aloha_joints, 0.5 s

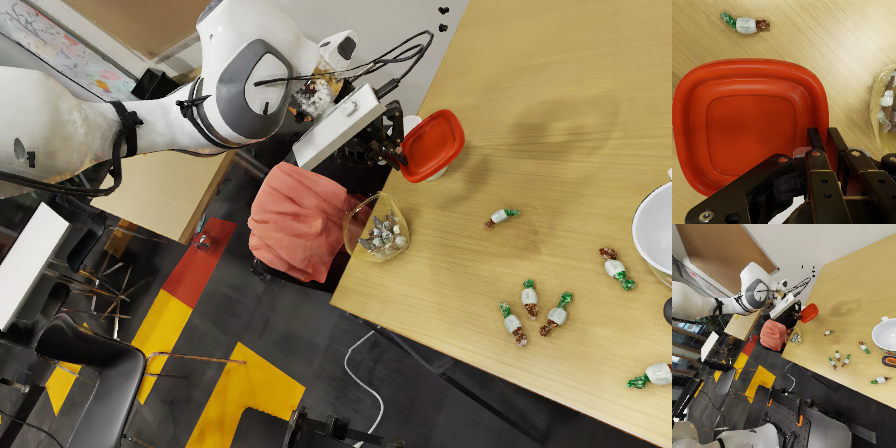R joints -4 25 -3 -112 -2 138 -35, 614 -77 154, -1 -3 -100, -47 88 -3, 9. Camera 229 -514 604, 37 71 -60, 26 -70 -67
[-0.072, 0.439, -0.047, -1.953, -0.033, 2.410, -0.608, 0.11]

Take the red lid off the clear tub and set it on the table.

[-0.165, 0.615, -0.030, -1.727, 0.014, 2.364, -0.739, 0.00]
